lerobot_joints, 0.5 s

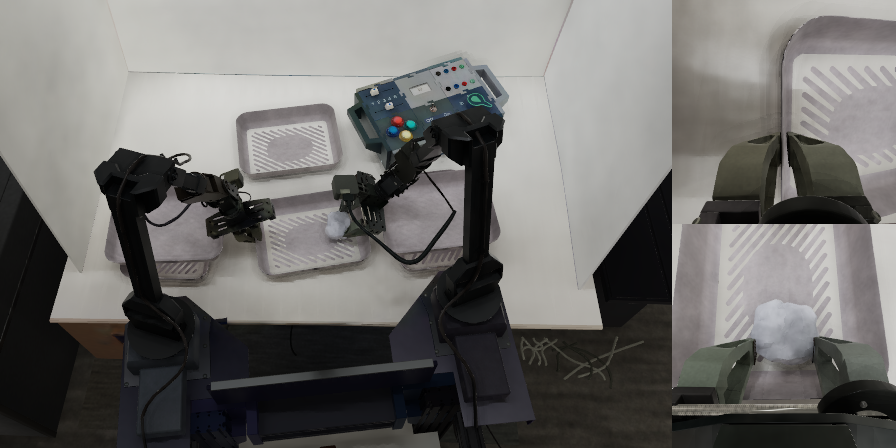R joints 15 21 46 70 35 -140, 266 -87 36, -2 58 -82, 100 4 0, 50. L joints -24 13 47 -35 25 2, 254 117 35, 1 -27 -96, 6 -96 27, 4. Camera -425 15 1233, 50 -6 -86, -12 -99 0
{"right_j1.pos": 15.0, "right_j2.pos": 20.8, "right_j3.pos": 45.9, "right_j4.pos": 69.5, "right_j5.pos": 35.1, "right_j6.pos": -139.6, "right_grip.pos": 73, "left_j1.pos": -24.2, "left_j2.pos": 13.4, "left_j3.pos": 47.5, "left_j4.pos": -34.6, "left_j5.pos": 24.9, "left_j6.pos": 1.8, "left_grip.pos": 5}

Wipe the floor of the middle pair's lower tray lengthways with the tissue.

{"right_j1.pos": 16.6, "right_j2.pos": 22.3, "right_j3.pos": 45.7, "right_j4.pos": 70.1, "right_j5.pos": 34.1, "right_j6.pos": -139.0, "right_grip.pos": 44, "left_j1.pos": -24.6, "left_j2.pos": 13.6, "left_j3.pos": 47.5, "left_j4.pos": -34.3, "left_j5.pos": 25.2, "left_j6.pos": 1.3, "left_grip.pos": 0}
